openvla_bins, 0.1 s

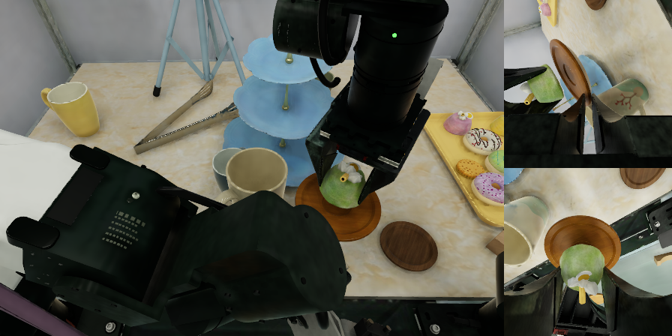R 111 16 370, 11 56 82, 80 44 -41, 45. L 66 69 371, 67 4 74, -48 79 39, 8. Camera 477, -2 -68 -74

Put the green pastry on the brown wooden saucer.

128 129 129 128 128 128 122 128 128 128 128 128 128 0
